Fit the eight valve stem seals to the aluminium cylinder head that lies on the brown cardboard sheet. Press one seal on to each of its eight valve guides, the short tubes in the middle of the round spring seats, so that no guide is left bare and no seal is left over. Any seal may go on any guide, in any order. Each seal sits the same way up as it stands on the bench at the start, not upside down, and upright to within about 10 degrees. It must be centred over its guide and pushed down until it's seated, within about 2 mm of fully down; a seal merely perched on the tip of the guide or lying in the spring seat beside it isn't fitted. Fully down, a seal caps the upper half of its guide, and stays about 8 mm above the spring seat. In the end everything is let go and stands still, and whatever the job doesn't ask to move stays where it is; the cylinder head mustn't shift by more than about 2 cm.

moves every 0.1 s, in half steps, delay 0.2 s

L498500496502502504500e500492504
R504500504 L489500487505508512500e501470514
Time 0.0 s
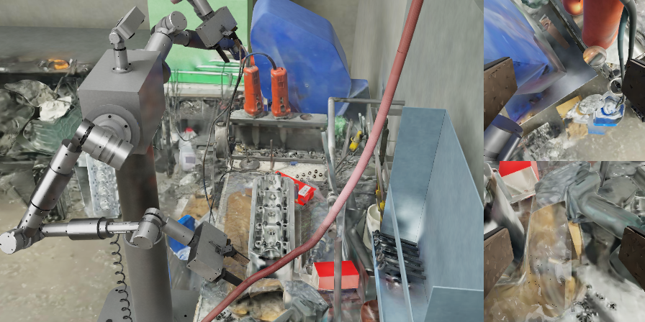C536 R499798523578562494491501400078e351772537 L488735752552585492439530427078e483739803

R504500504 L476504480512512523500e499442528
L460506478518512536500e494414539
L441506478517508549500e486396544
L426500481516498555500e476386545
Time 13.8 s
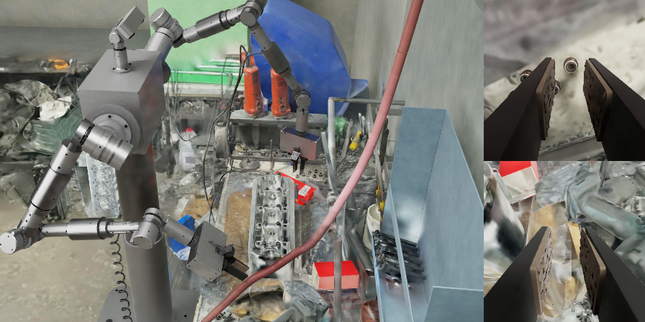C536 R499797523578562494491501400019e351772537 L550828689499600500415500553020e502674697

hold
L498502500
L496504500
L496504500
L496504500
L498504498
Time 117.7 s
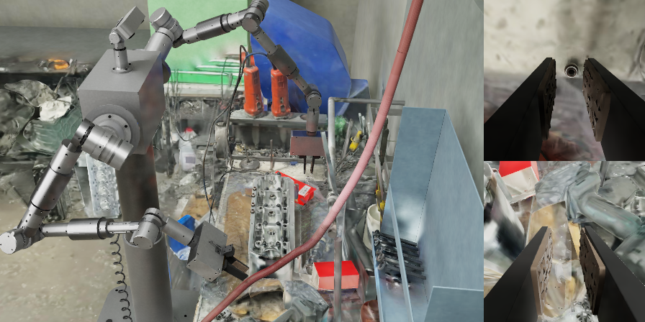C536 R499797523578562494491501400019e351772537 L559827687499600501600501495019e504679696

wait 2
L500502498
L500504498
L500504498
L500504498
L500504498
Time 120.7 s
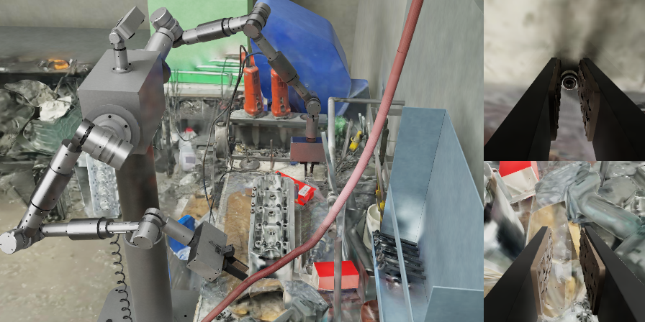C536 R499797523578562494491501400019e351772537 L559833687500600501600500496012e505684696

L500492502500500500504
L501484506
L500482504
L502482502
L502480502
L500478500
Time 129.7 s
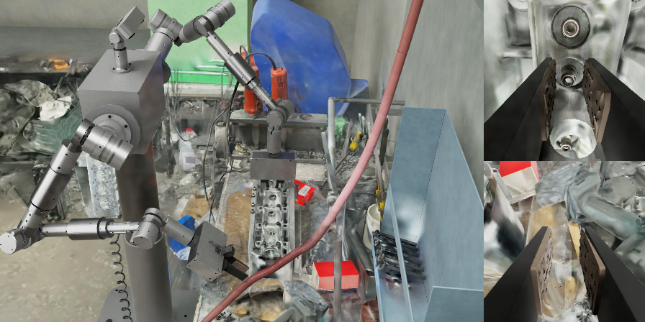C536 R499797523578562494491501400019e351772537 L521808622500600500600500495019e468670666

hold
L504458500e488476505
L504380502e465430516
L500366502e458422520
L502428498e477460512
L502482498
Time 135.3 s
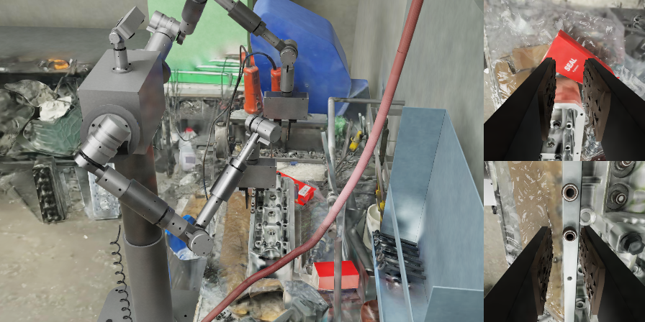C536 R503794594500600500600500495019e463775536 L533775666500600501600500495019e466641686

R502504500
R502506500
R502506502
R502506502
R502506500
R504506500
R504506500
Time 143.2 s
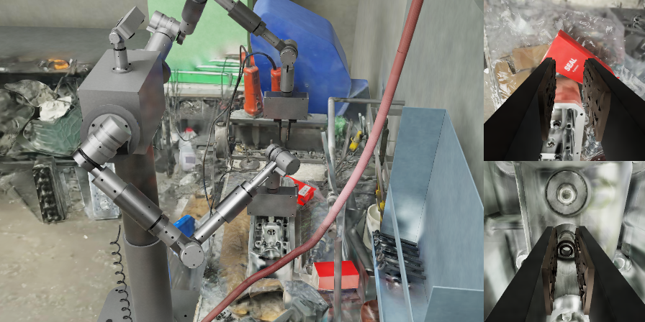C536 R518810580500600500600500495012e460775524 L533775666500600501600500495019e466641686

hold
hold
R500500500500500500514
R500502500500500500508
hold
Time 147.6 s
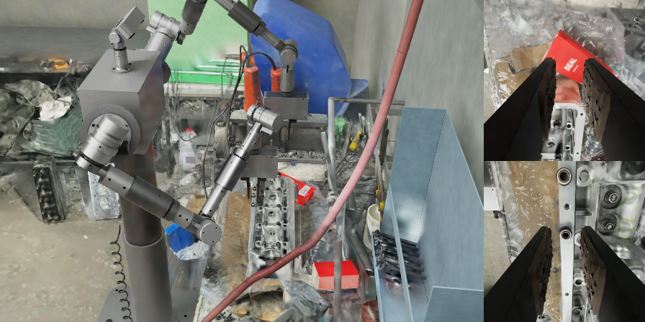C536 R505792604500600500600500495019e467772543 L533775666500600501600500495019e466641686

R500508500
R500506500
R502506500
R502508500e491508507
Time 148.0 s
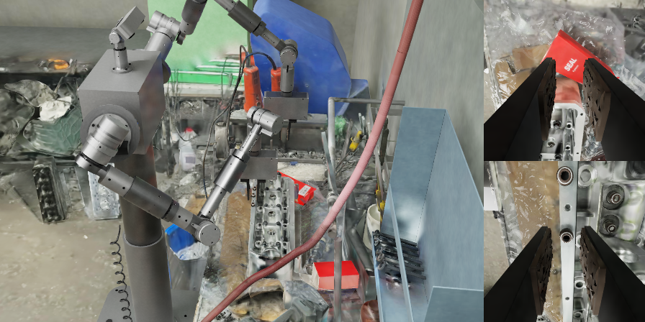C536 R505793604500600500600500495019e466772543 L533775666500600501600500495019e466641686

R500508500e489508507
R500506500
R500506502
R500506502
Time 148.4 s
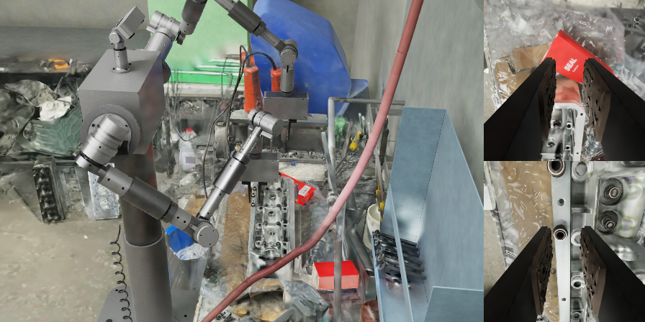C536 R506795602501600499600499494019e465773543 L533775666500600501600500495019e466641686

hold
hold
hold
hold
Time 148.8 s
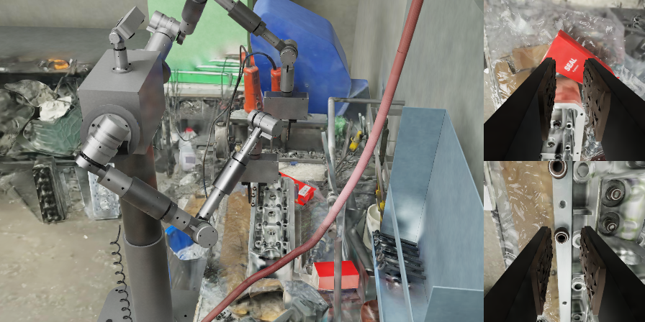C536 R506796603501600499600499494019e465774543 L533775666500600501600500495019e466641686

R496500502
R492500505
R494502505
R498506504
R502510500
R504512496
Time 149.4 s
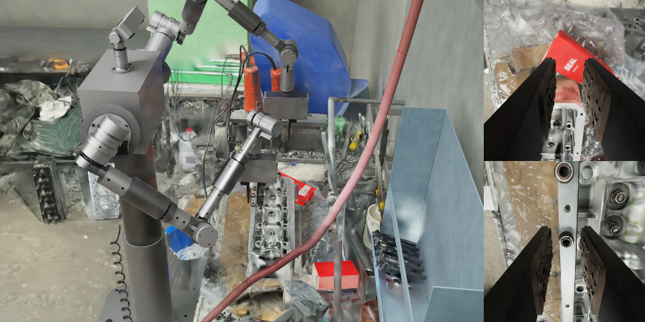C536 R505796603500600499600500495019e464774543 L533775666500600501600500495019e466641686

R502510496
R500508500
R500506500
hold
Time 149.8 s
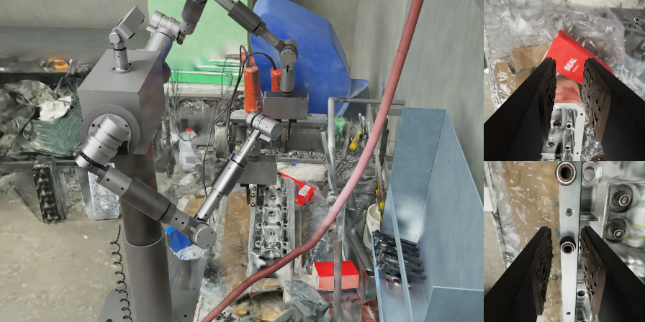C536 R504798604500600500600500495019e464775543 L533775666500600501600500495019e466641686

R500500500500498500488
R500500500500498500488
hold
hold
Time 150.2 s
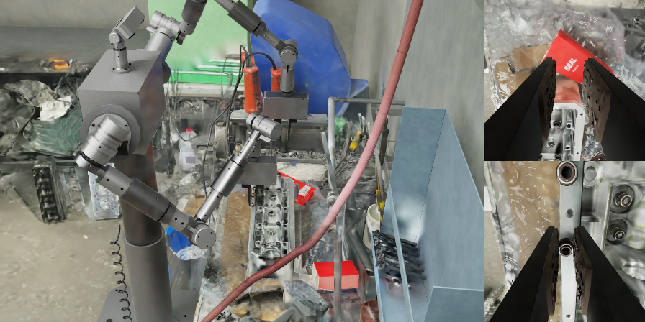C536 R504799604500600500600500495010e463775543 L533775666500600501600500495019e466641686

hold
R500492504
R499484506
R498480504
R498480500e501498514
R500480500e501498514
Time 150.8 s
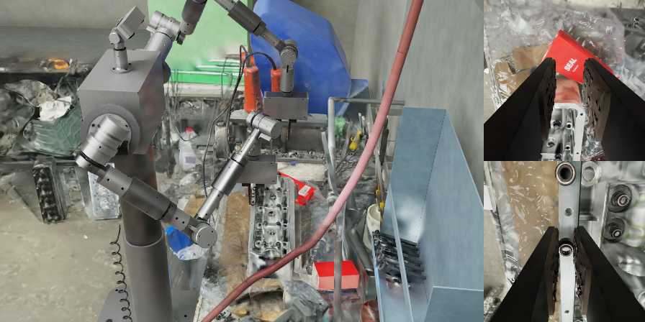C536 R505797604500600499600500495010e464774543 L533775666500600501600500495019e466641686

R500478502
R500476500
R500478500
R500478500
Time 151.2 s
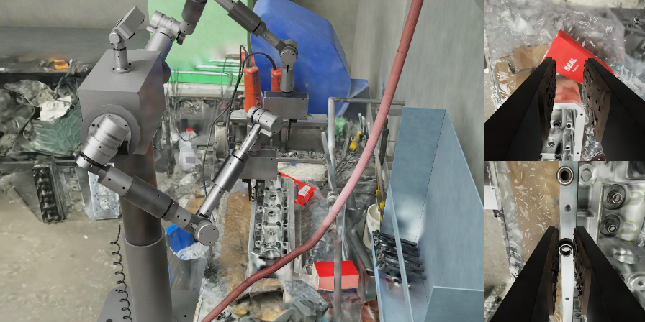C536 R505793604500600499600500495010e465773546 L533775666500600501600500495019e466641686

R500478500
R500488500
hold
hold
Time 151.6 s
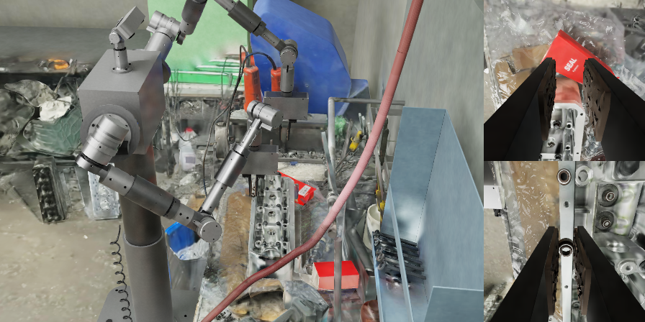C536 R505789604500600499600500495010e467771547 L533775666500600501600500495019e466641686

hold
R512498475e500500484
R537498410500502502500e500500440
R560496339e497498394
R560488301e489494372
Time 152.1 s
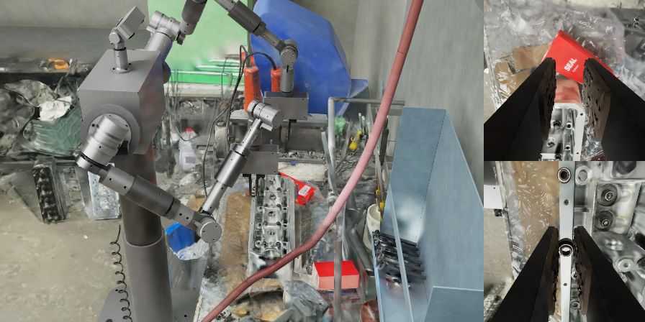C536 R506788600500600500600500496010e467771544 L533775666500600501600500495019e466641686

R543484313e482490381
R523486373500502498500e484490419
R507494449e491496467
R499500492
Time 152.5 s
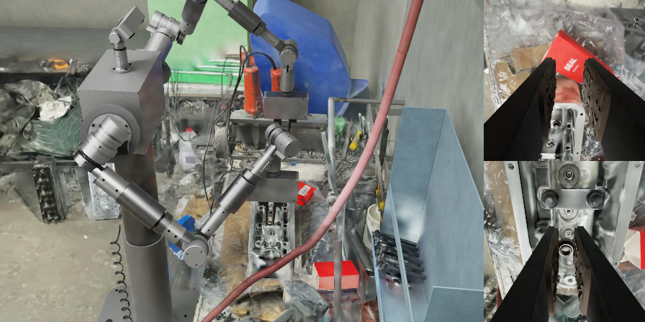C536 R517785562500600500600500494010e466770522 L533775666500600501600500495019e466641686

hold
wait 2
R504526500e487508493
R506582499e460526480
R500622498e441536472
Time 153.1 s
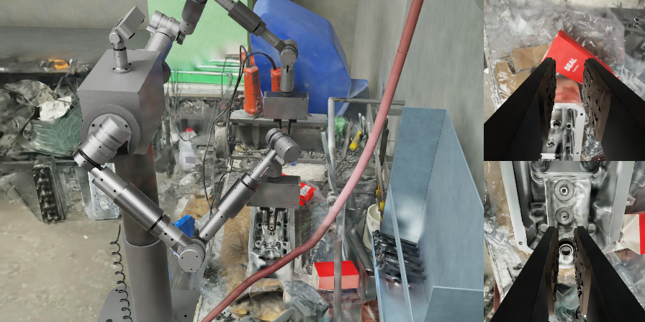C536 R518785558501600500600499494010e463770517 L533775666500600501600500495019e466641686

R494602497e449528477
R494544497e477512490
R498508498
hold
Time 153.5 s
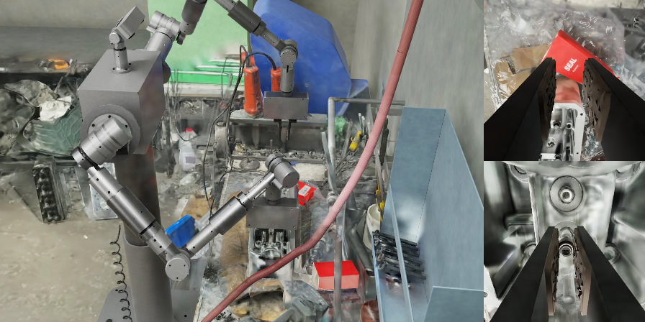C536 R517805559499600500600501495010e455775514 L533775666500600501600500495019e466641686

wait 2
R500502500
R500504498
R500506498
R500508498
R500508496
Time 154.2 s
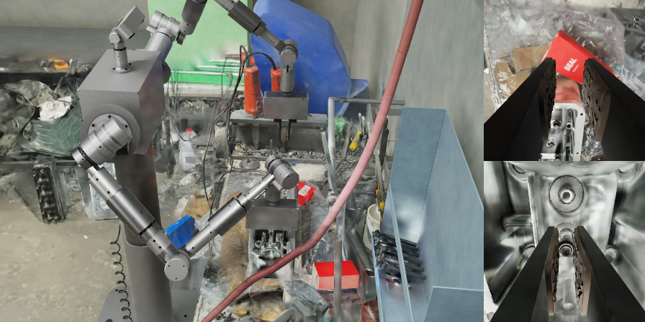C536 R517806559500600500600500495010e454776514 L533775666500600501600500495019e466641686

R498506496
R498506498
R500508498
R500506498
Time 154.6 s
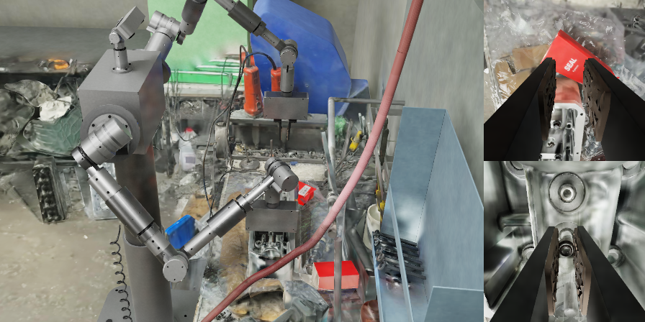C536 R517807558500600500600500495010e453776513 L533775666500600501600500495019e466641686

hold
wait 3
R500504498
R502506498
R502506500
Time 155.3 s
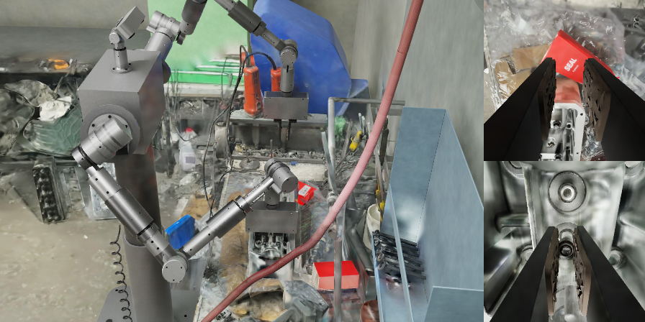C536 R517808558500600500600500495010e453776513 L533775666500600501600500495019e466641686

R500506500
R498506500
R498506502
R500508502
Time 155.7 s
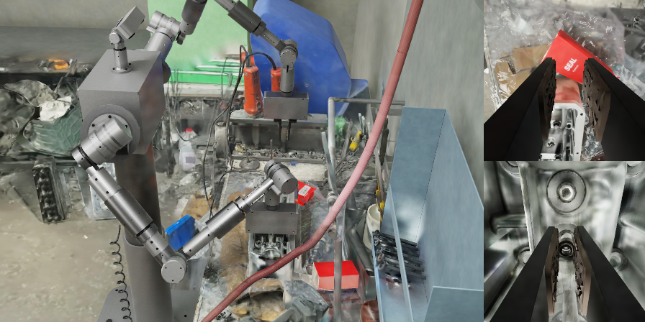C536 R517809558500600500600500495010e452776513 L533775666500600501600500495019e466641686

R500508500
R500506500
R500506502
hold
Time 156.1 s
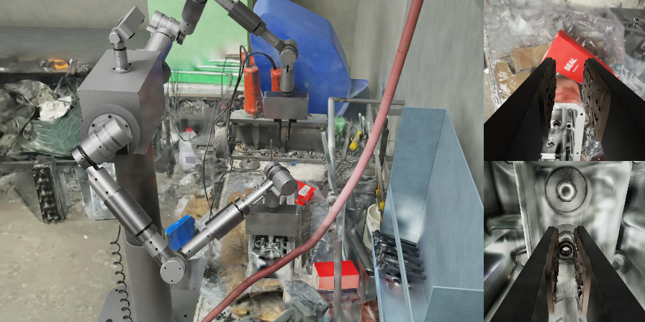C536 R517810558500600500600500495010e451777513 L533775666500600501600500495019e466641686

hold
hold
hold
R498500500500500500509
R498500500500500500509
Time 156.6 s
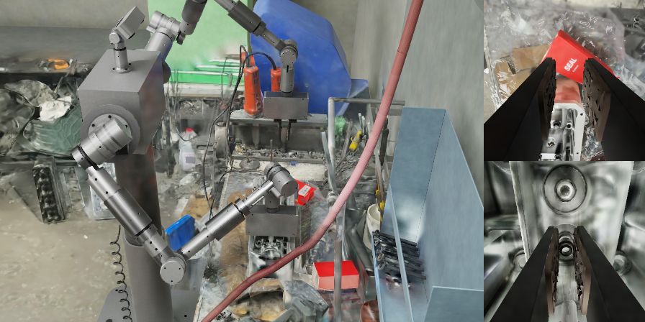C536 R517811558501600500600499495010e451777512 L533775666500600501600500495019e466641686

hold
hold
hold
hold
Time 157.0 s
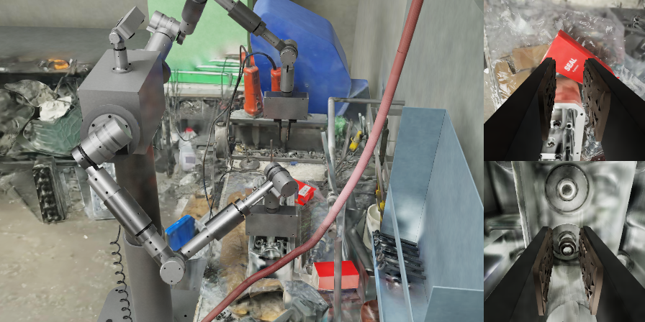C536 R517811558500600500600500495018e451777513 L533775666500600501600500495019e466641686

R502490502
R502480504
R501478506
R501478508
R501488506
hold
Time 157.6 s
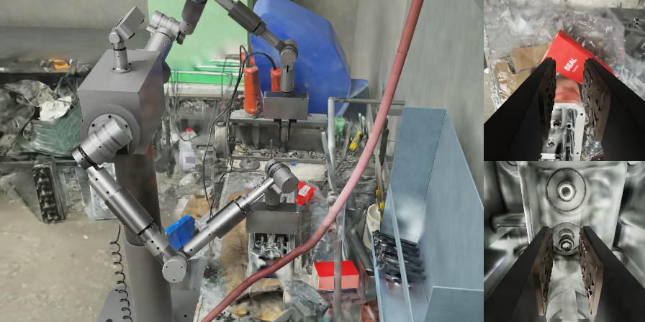C536 R517809558500600499600500495018e453776513 L533775666500600501600500495019e466641686

hold
hold
R502458500e521490508
R502382502e559468526
R500370502e563462530
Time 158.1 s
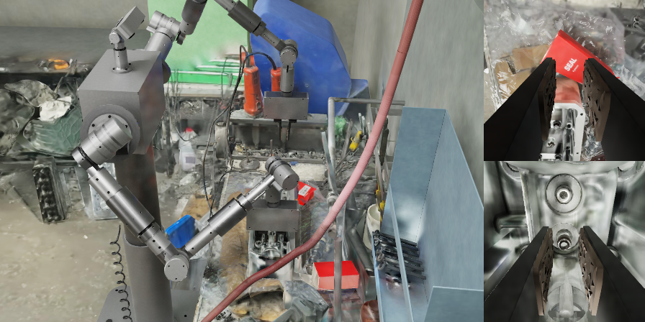C536 R518805558500600499600500495018e455775514 L533775666500600501600500495019e466641686

R500436502e532480515
R500488502
hold
hold
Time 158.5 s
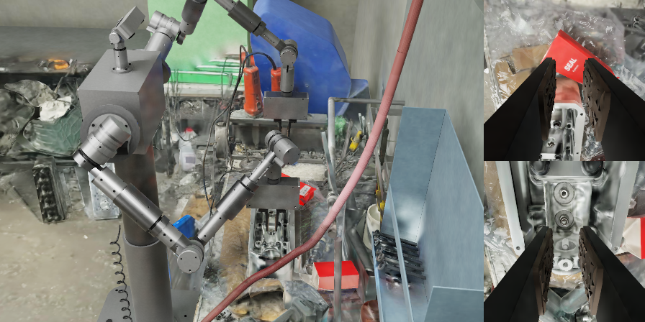C536 R518787559501600500600499495018e464770518 L533775666500600501600500495019e466641686

hold
Re500500500
R501500506500504500500e502500504
R501500512500510500500e505500508
R500500518500514500500e505500510
R498500524500518500500e505500514
R499502530500520500500e508500517
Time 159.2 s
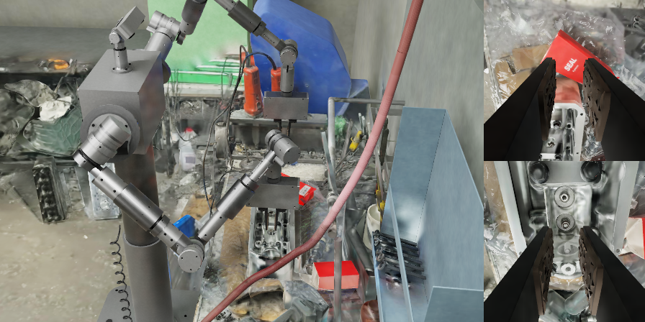C536 R517787561500600500599500489018e464770519 L533775666500600501600500495019e466641686

R499502534502524502500e508500519
R500500536502528502500e508498521
R498500540500530500500e510498523
R496498545500532500500e511498527
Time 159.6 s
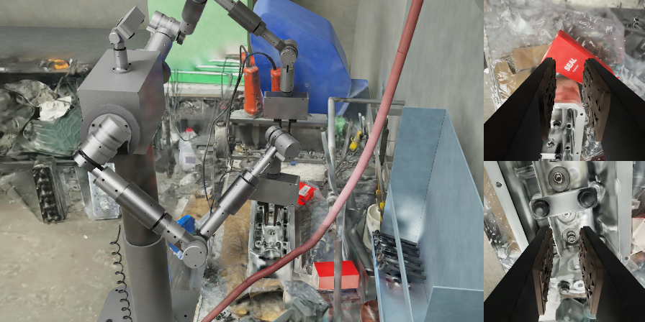C536 R517787567500600500596500471018e466770523 L533775666500600501600500495019e466641686

R495498547500534502500e509498529
R495500549500534502500e509498529
R493500551500536500500e509498529
R491498553500538500500e509496529
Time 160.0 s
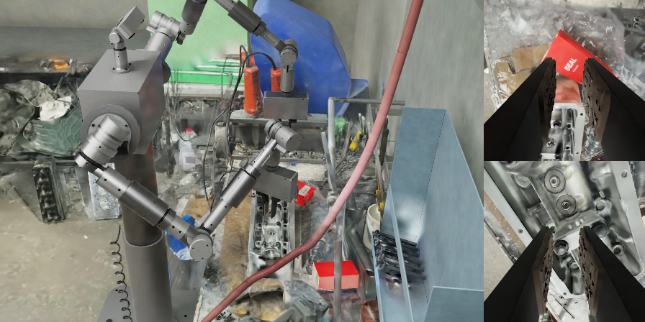C536 R517787577499600501585501447018e468769529 L533775666500600501600500495019e466641686

R491498551500538500500e509496531
R491498551500538500500e509496531
R489498551500538500500e509494531
R489498551500538500500e507494531
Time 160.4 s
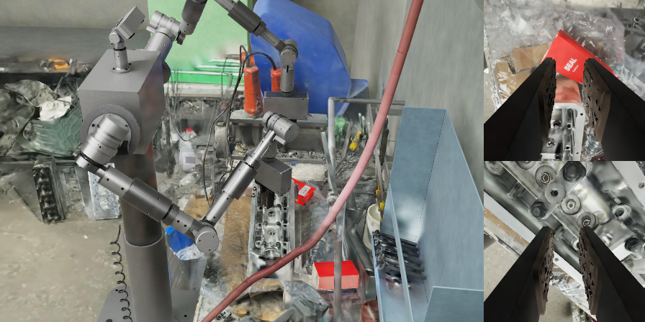C536 R515787588499600501565501424018e470769535 L533775666500600501600500495019e466641686

R487496550500536502500e507494531
R487496546498534500500e507494531
R486498544498534500500e505494530
R486498542500532500500e505494526
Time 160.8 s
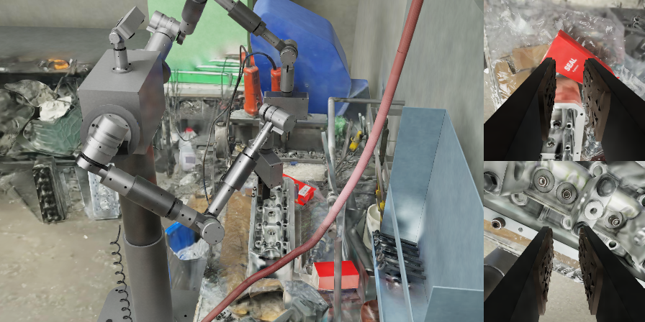C536 R513786598499600501539501408018e471768542 L533775666500600501600500495019e466641686

R488498539500530500500e504494524
R488498535498528500500e504494524
R489498531498524498500e502496522
R491498527500520498500e502496518
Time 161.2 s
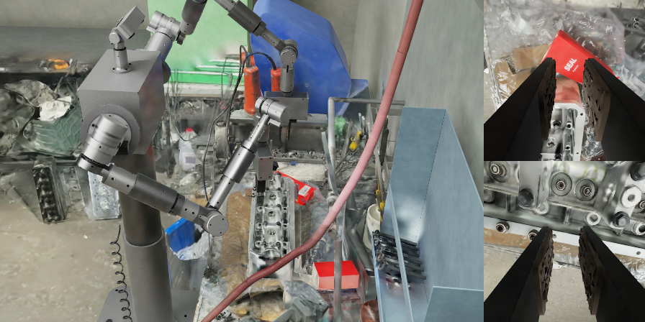C536 R510786607499600500514500401018e472767547 L533775666500600501600500495019e466641686

R490498523500518500500e501496514
R492500517500514500500e501496512
R495500513500510500500e501498508
R497500506e501498506
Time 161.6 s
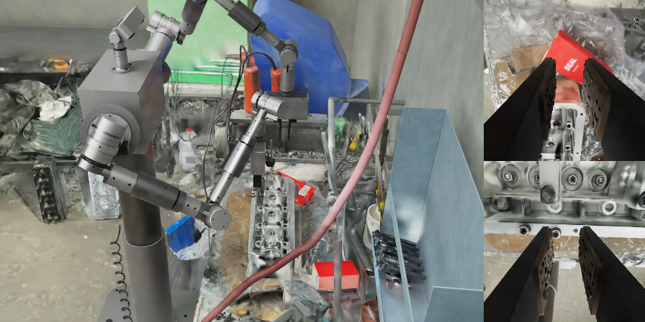C536 R508786612500600500498500400018e473766551 L533775666500600501600500495019e466641686

Re500500502
hold
hold
hold
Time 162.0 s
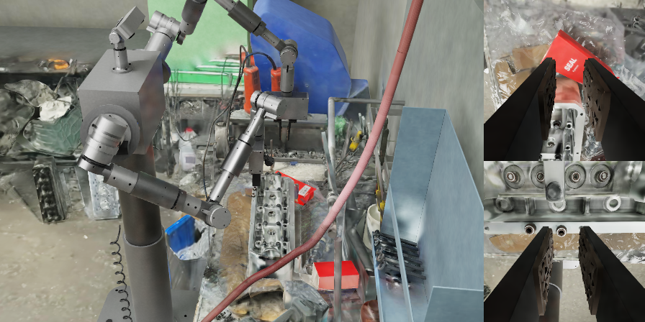C536 R508786613500600500495500400018e473766552 L533775666500600501600500495019e466641686

hold
R498508502
R498514504
R498516504
R496516502
R496514502e485514510
R498512502e483514514
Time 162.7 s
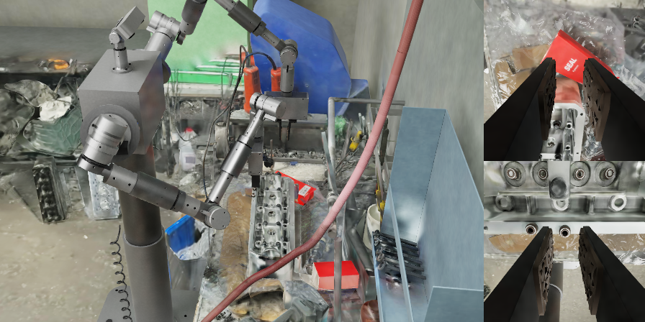C536 R507788614500600500496500400018e472767552 L533775666500600501600500495019e466641686

R498512502
R498510502
R498508502
R498508502
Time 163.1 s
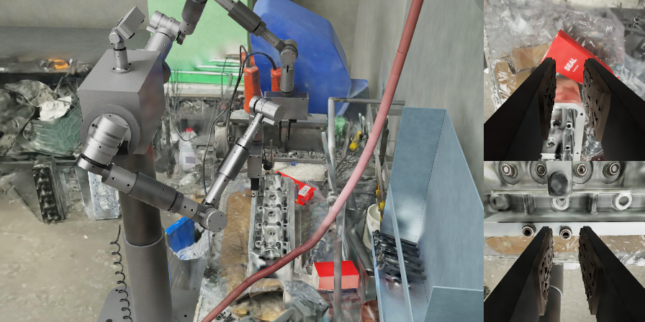C536 R507791615500600500495500400018e469769553 L533775666500600501600500495019e466641686

R498508502
R500506500e487508511
R500506500e485510514
R498508502
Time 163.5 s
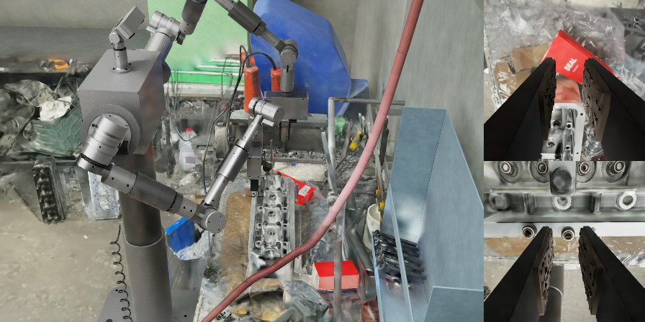C536 R506793615500600500495500400018e468770553 L533775666500600501600500495019e466641686

R498508502
R498506500
R498506500
R498508502
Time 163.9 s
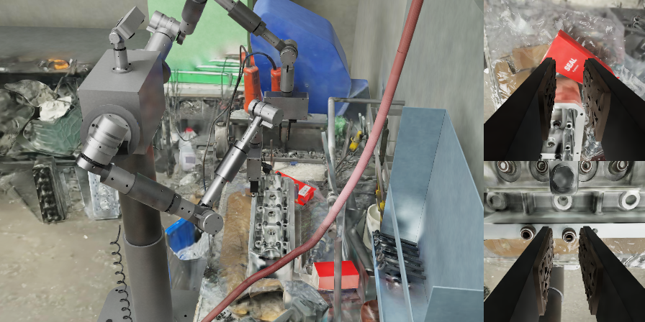C536 R506794615500600500495500400018e466771554 L533775666500600501600500495019e466641686

R500508502
R500506500e489508511
Re489506511
hold
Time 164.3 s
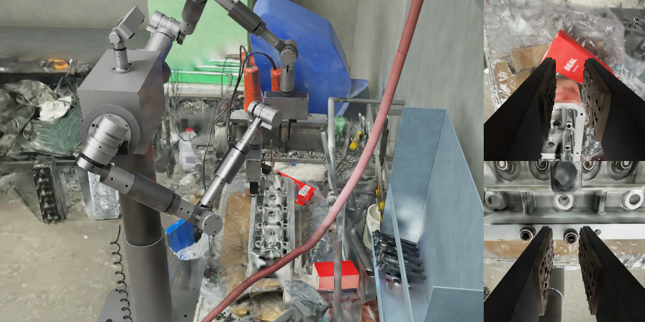C536 R506796616500600500495500400018e466772554 L533775666500600501600500495019e466641686

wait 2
R501500494
R503500490
R503502492
R502506496
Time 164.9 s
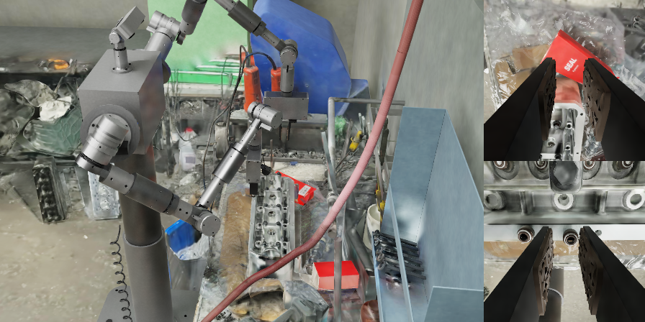C536 R506796616500600500495500400018e464773555 L533775666500600501600500495019e466641686

R500510498
R500512500
R502510500e489508507
R502508500e489508509
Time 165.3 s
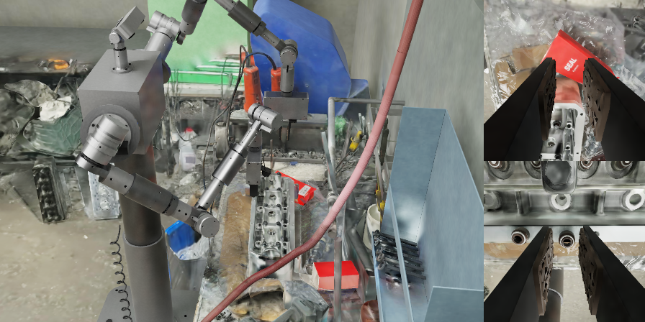C536 R506797615499600500495500400018e463774555 L533775666500600501600500495019e466641686

R502506498
R498504500
R500502500500500500489
R500500500500500500489
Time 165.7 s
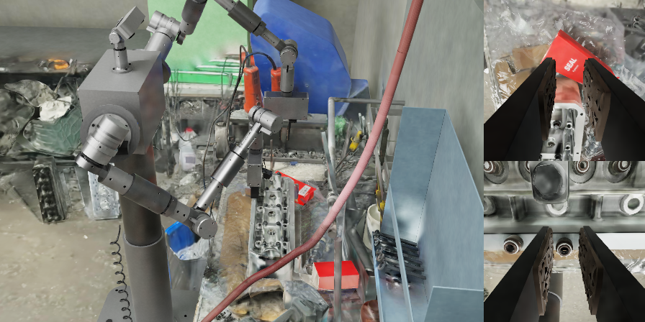C536 R507799614500600500495500400018e462774555 L533775666500600501600500495019e466641686

hold
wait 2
R500492502
R498484504
R496480504
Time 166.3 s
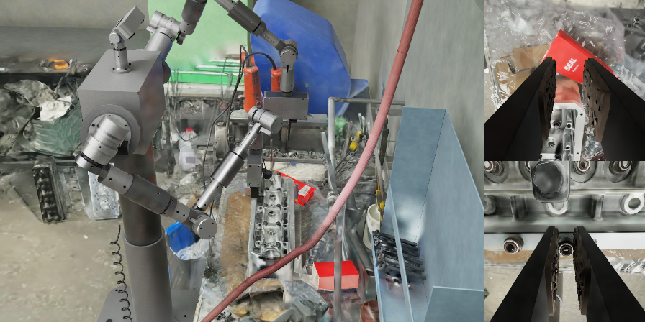C536 R506799614500600500495500400010e462775555 L533775666500600501600500495019e466641686

R498480502
R500480502
R500478500
R500476500e502494516
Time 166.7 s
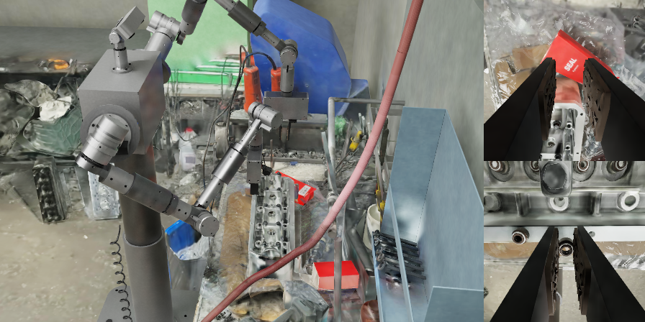C536 R506795614499600499495499400010e463773557 L533775666500600501600500495019e466641686

R500478500e502494518
R500478502
R500476500
R500486500
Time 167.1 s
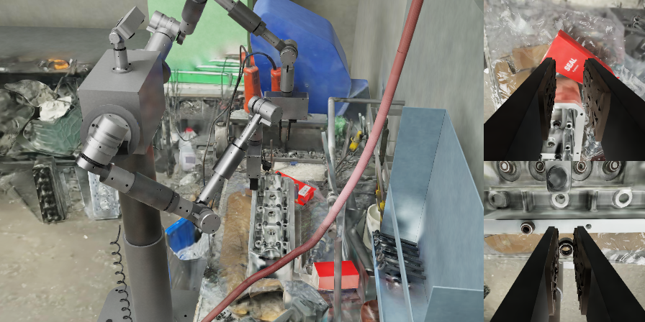C536 R506790615499600500495499400010e464772559 L533775666500600501600500495019e466641686

hold
hold
hold
R500500498500504500500e500500500
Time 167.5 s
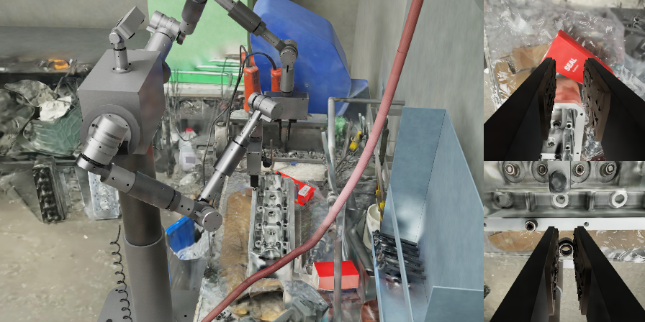C536 R506788615500600499495499400010e466771560 L533775666500600501600500495019e466641686

R504500496500510500500e502500496
R507500489500516500500e505498491
R510500483500524500500e507498485
R512500479500532500500e508498481
R514500475500538500500e508498479
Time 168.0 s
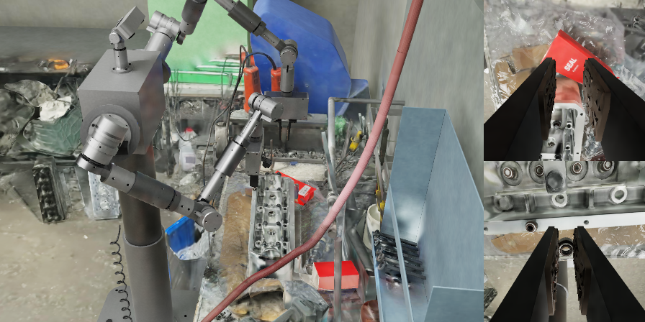C536 R506788614499600500486500401010e466770559 L533775666500600501600500495019e466641686

R517498470500542500500e510496477
R519498468500546500500e511496473
R519498466500550500500e511496471
R518498464498554500500e511494469
